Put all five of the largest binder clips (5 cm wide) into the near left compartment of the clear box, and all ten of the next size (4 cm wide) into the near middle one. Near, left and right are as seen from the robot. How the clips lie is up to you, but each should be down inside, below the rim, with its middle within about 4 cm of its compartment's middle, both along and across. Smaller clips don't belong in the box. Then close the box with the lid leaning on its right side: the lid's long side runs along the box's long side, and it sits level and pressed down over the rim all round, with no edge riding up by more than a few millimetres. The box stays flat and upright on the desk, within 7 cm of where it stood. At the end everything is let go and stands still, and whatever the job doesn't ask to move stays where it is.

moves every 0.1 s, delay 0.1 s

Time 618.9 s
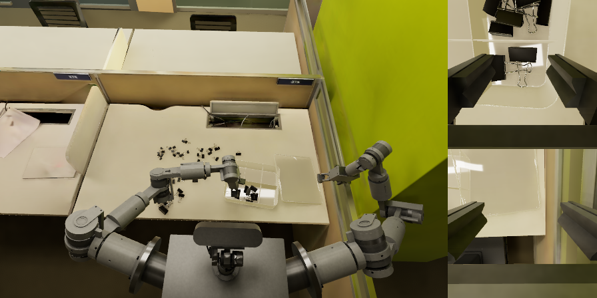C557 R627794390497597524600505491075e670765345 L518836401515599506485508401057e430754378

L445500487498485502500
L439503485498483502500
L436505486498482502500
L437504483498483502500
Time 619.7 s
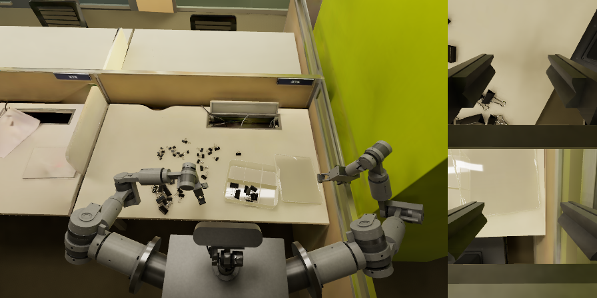C557 R627794390497597524600505491075e670765345 L466837389507600505537502407057e388767377

L437504484497482502500e453517475
L436505482497481503500
L437503483497482502500
L440504484497484502500
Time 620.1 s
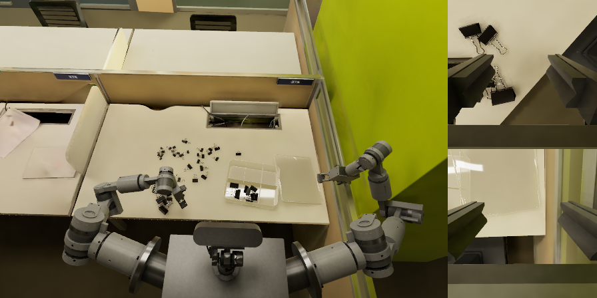C557 R627794390497597524600505491075e670765345 L439838383503600502562500421057e368772367

L446504485498485502500
L460512489498489502500e471508470
L475520493499494501500e483511473
L489521496
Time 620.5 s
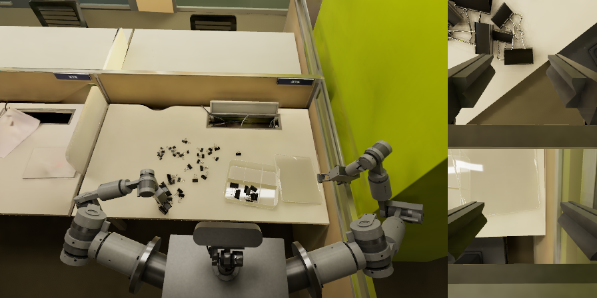C557 R627794390497597524600505491075e670765345 L421843380501600500574499433057e353774358

L496519497
L499510499
L500503499
hold
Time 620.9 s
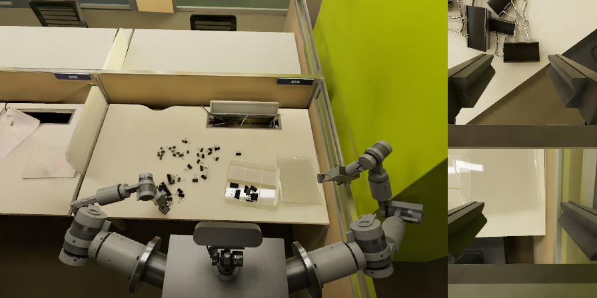C557 R627794390497597524600505491075e670765345 L420848379501600500575499433057e351776354

hold
L500507502500500500505
L499514503500500500505
L500517501
L500519500
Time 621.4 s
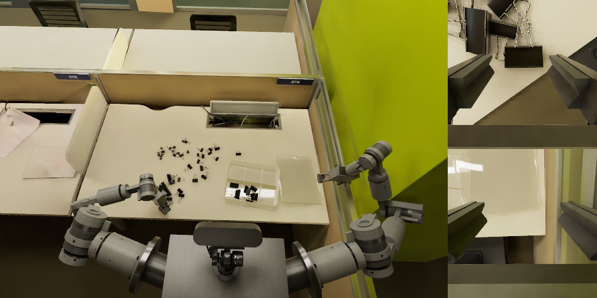C557 R627794390497597524600505491075e670765345 L420853380501600500575500433060e351777353

L500517500
L500514499e503508491
L500507499500500500477e503507492
L501503498500500500477
